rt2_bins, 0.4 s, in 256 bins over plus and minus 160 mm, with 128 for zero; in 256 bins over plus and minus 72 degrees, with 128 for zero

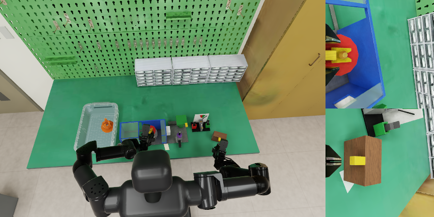R 367 -488 73, 74 -29 -61, -36 -93 0, 0. L 480 25 159, 76 -17 -62, -23 -97 -1, 37. Camera -109 -39 1425, 53 -3 -85, -8 -100 -1

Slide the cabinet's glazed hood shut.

0 128 128 128 128 128 128 255 88 150 157 128 128 131 184
